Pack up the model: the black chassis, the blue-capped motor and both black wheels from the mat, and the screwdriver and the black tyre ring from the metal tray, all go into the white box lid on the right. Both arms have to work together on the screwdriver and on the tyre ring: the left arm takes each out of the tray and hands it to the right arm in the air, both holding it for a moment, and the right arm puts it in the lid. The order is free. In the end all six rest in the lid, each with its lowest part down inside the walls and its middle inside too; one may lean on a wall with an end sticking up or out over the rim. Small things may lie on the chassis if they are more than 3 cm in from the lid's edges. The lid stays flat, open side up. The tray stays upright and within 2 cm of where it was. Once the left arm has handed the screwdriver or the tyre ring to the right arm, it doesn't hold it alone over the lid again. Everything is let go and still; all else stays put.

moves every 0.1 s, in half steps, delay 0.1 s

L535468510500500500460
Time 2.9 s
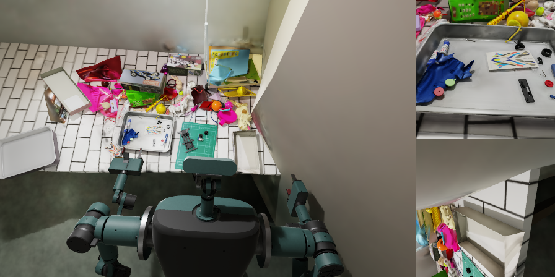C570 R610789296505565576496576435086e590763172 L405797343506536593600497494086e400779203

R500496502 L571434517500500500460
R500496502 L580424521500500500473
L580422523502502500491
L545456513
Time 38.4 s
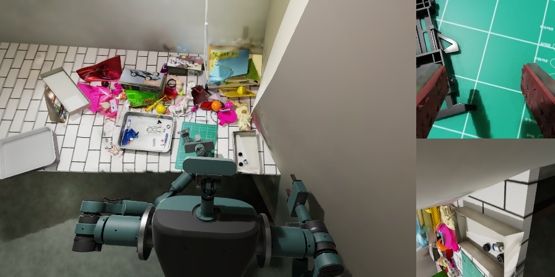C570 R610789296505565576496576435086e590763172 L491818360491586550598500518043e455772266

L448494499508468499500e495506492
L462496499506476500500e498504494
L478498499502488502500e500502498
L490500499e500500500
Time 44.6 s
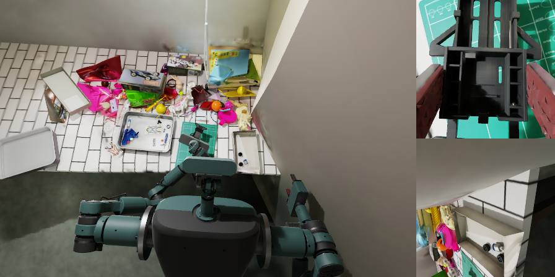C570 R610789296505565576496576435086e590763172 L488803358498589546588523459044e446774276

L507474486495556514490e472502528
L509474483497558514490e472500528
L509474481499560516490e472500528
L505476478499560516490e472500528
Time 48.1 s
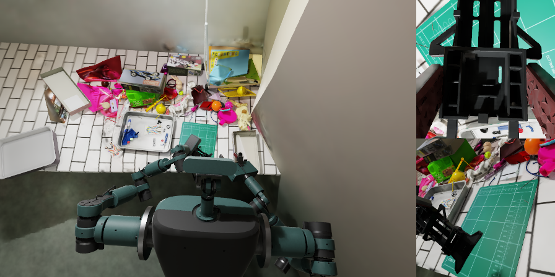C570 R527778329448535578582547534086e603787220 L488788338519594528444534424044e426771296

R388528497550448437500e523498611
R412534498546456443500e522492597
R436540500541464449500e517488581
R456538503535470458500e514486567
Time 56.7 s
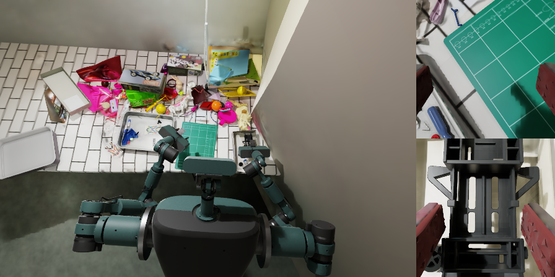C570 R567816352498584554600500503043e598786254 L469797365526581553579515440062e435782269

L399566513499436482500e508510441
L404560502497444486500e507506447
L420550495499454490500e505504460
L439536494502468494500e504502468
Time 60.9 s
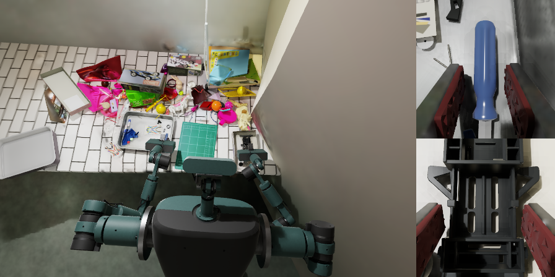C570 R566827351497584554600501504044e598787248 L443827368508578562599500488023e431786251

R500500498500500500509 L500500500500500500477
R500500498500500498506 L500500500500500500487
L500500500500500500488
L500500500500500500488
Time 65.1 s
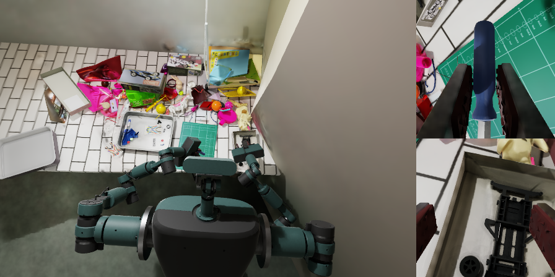C570 R552803353490569571596487526053e600786250 L495791337547584527448551432013e409776293

R344446470549436481500e532496502
R340458440545436485500e528496500
R348472414539438487500e528496498
R374486406529446490500e522498499
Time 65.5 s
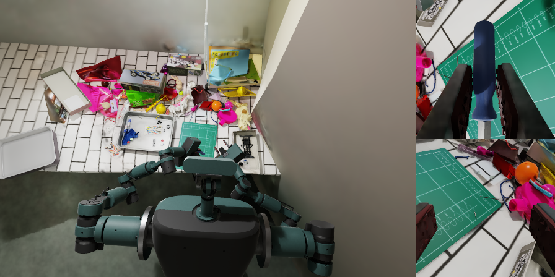C570 R519792345460545580572462558053e606786251 L495791337547584527448551432013e409776293

R404494416522456493500e518498499
R446498445514474497500e512498499
R483502479504492500500e506500500
R498502496
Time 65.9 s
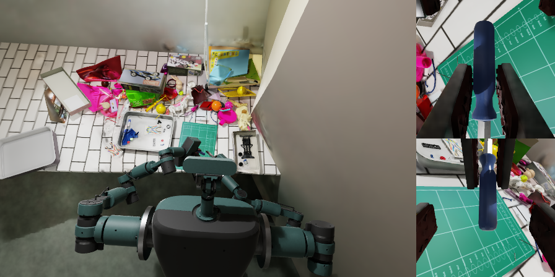C570 R501791330441536572553450568053e609785251 L495791337547584527448551432013e409776293

hold
hold
hold
R498500504500500500479
R499498508500500502479
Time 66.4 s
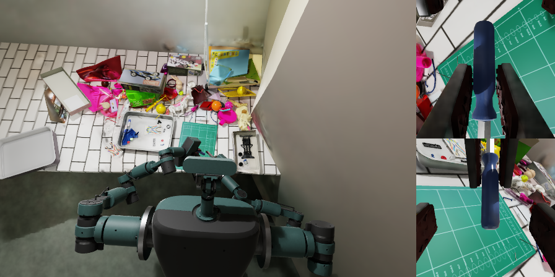C570 R501791330441536572553449568047e609785251 L495791337547584527448551432013e409776293

R499498510500502502492e507492522
R499500510e506492526
R499500508
R500502506
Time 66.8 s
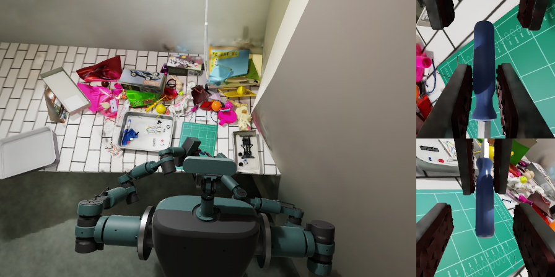C570 R501790332441535573554450568034e610784254 L495791337547584527448551432013e409776293

R498504504
R498504504
R498504504
R496504504
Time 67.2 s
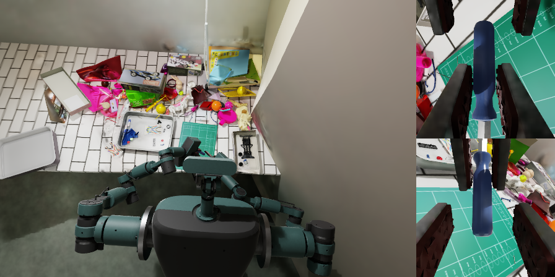C570 R501791333441536573554450568033e610784254 L495791337547584527448551432013e409776293

R496504504
R498502504
R498504504
R498504506
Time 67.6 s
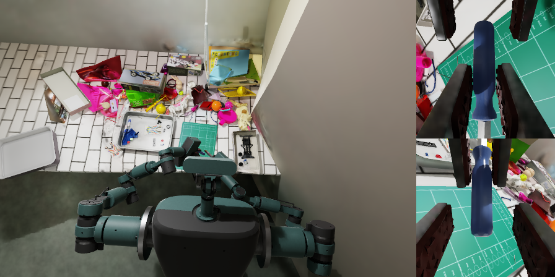C570 R501793334442536573554450568033e609784255 L495791337547584527448551432013e409776293

R498504506
R498502504
hold
hold
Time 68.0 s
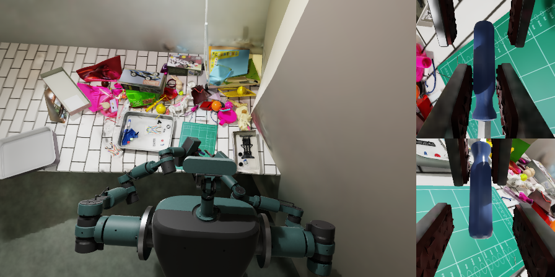C570 R500793334442536573554450568033e609784255 L495791337547584527448551432013e409776293

hold
hold
R500500500500500500467
R500500500500500500467
R500500500500500500482
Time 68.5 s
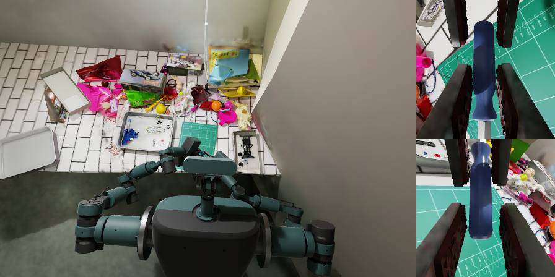C570 R500793334441536573554450568013e609784255 L495791337547584527448551432013e409776293

R500500500500500500488
R500500500500500500488
R500500500500500500488
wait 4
L500500500500500500532
L500500500500500500532
L500500500500500500522
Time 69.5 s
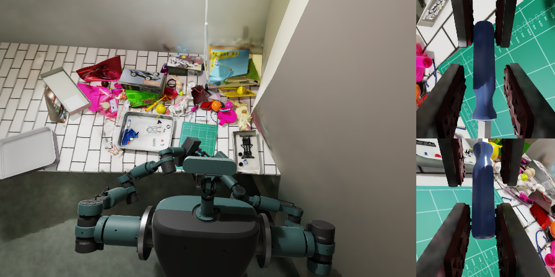C570 R500793334441536573554450568013e609784255 L495791337547584527448551432040e409776293

hold
hold
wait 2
L483468489
L467438480
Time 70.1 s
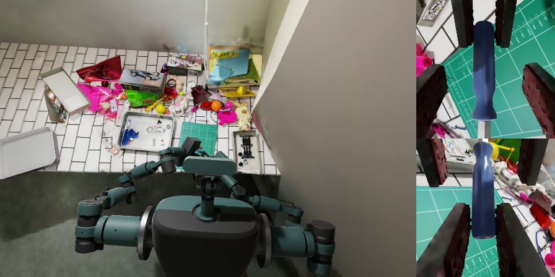C570 R500793334441536573554450568013e609784255 L494789336547584527448551432044e409776293

L479460489e520502495
L494490498e521508487
hold
hold
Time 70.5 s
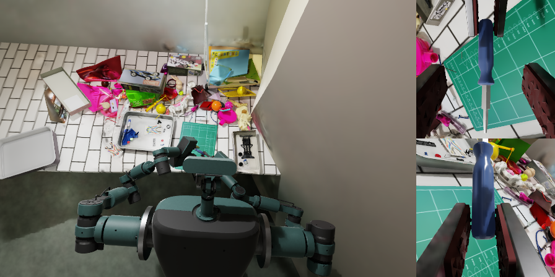C570 R500793334441536573554450568013e609784255 L490783334547584527448552432044e411776293

hold
R513500515496508502490e494502496
R550504555486528507490e484504493
R598514590471554514490e469506490
R641532599457572521490e457508485
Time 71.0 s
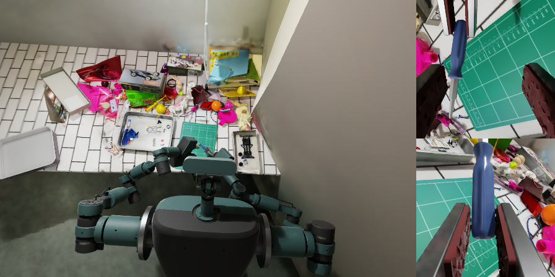C570 R508794343452539578566457562013e606784254 L490783334547584527448552432044e411776293

R661558578450578525490e451510479
R661582538444580526490e448508477
R634590497445570524490e451506479
R597582476453554521490e459504481
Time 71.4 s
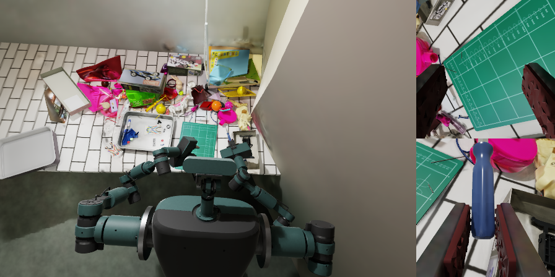C570 R542807356489565576597489523013e597786251 L490783334547584527448552432044e411776293

R554554474471532514490e475502488
R517520487488512505490e490500495
R502504498
hold
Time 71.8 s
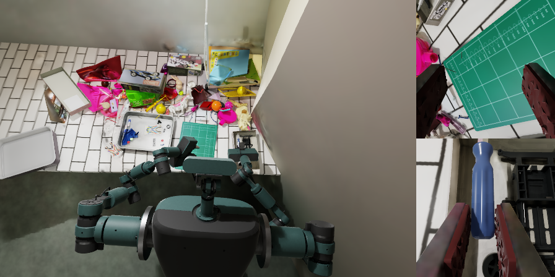C570 R552817352498577564600499503013e592786248 L490783334547584527448552432044e411776293

hold
hold
L499502512498494498500e500500500
L491504543493476492500e502502498
L477510580487452487500e506502494
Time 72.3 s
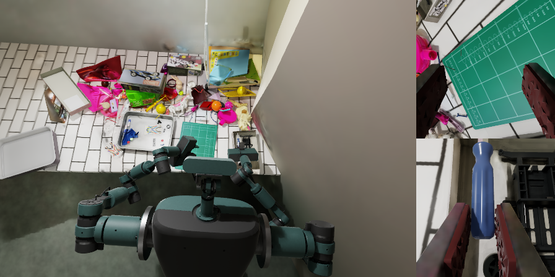C570 R552817352498577564600499503013e592786248 L489783338547584529454551427044e411776293

L461518609481434481500e509504491
L440530628476420477500e511504489
L417544634472410474500e513506487
L396560627470406472500e513506483
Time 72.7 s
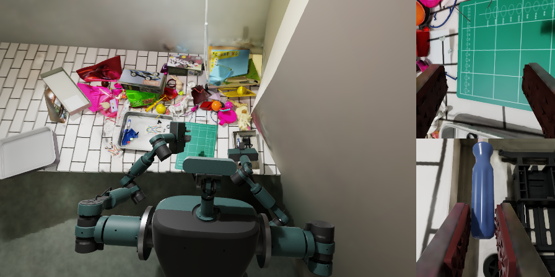C570 R552817352498577564600499503013e592786248 L479788361541582539503541409044e413777291

L385574610470406472500e515506481
L383582582472412474500e515506481
L389586555474422476500e515506481
L402584535477434479500e513504483
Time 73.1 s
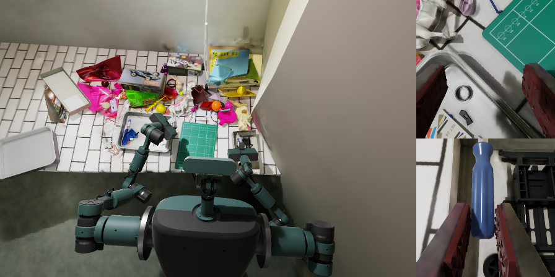C570 R552817352498577564600499503013e592786248 L451807383528585545573511433044e416778287

L429566517483450485500e511502487
L460540507489472491500e507502491
L486516503496490496500e504500498
L496502502
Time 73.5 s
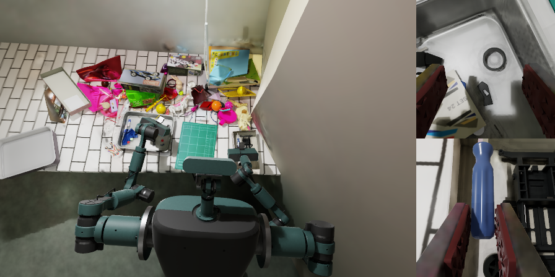C570 R552817352498577564600499503013e592786248 L441817385524587543587500451044e418779285

hold
hold
hold
R498508500 L502506500500500500466
R500518500 L500510500500500500466
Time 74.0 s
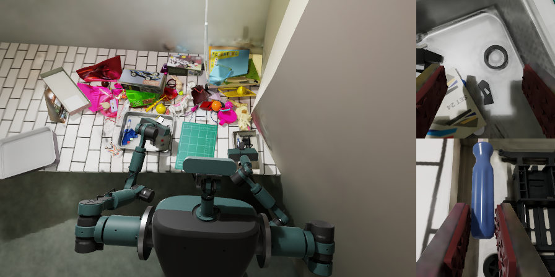C570 R552817352498577564600499503013e592786248 L441817385524587543588500452037e418779285

R500520498 L500510502500500500480
R500518498e485502481 L500510502500500500495
R500514500e479502479 L502510500
R498514500 L502508500
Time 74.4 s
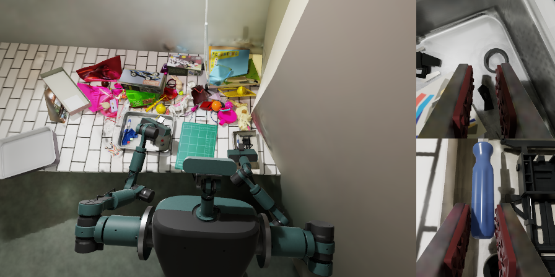C570 R552821352498577564600500503013e591787246 L442819386524587544588500452012e418779285

R500512500 L500508502
R502512500 L500506502
R500510500 L500506500
R500510500e483500485 L500506500
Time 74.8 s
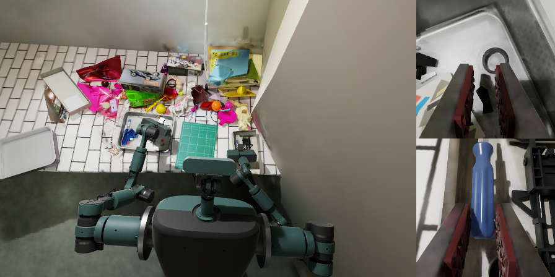C570 R551823352498577564600500504013e589787245 L442820386524587544588500452011e418779284

R500508500e481500483 L500506500
R498508498 L500504502
R500506500 L500504500
R500506500 L500502500
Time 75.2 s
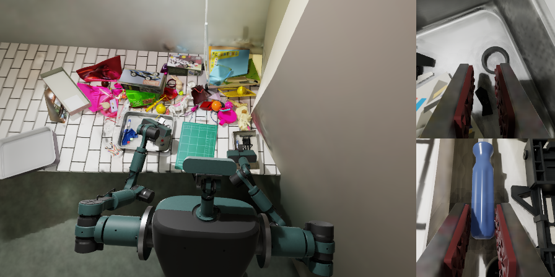C570 R552825352498577564600500504013e587787243 L442822386524587544588500452011e417779284

R500506500 L500504500e488502499
R502506500e487500489 L500504502e488502499
R500506500e485500487 L500504500
R500508498 L500504500
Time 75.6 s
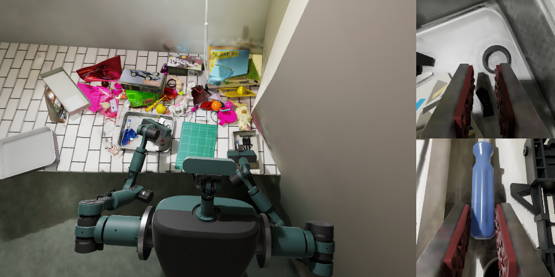C570 R552826352498577564600500503013e586787242 L442822386524587544588500452011e416779284

R500508500 L500504502
R500506500 L500504502
R500506500 L500504500
R500506500
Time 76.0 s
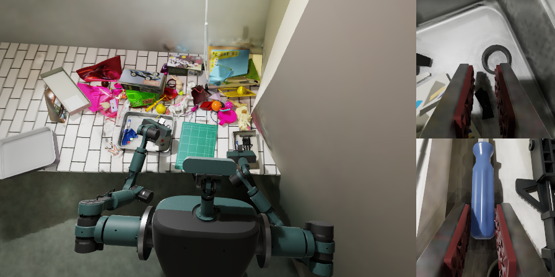C570 R551827352498577564600500504013e585787241 L442823386524587544588500452011e416780284

Re489500491
Re489500493
hold
hold
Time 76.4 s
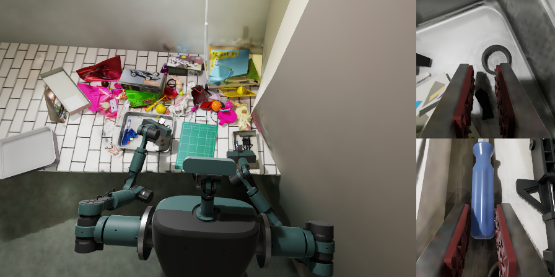C570 R551828352498577564600500504013e584787241 L442823386524587544588500452011e416780284

hold
L502502504
L502504506
L503504508
L505502508
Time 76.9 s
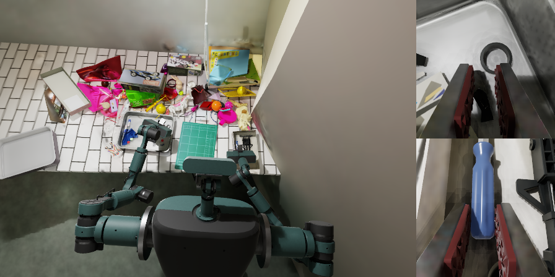C570 R551828352498577564600500504013e584787241 L442825387524587543588500452011e416779284

L505502508
L505502508
L504502506
L504502506
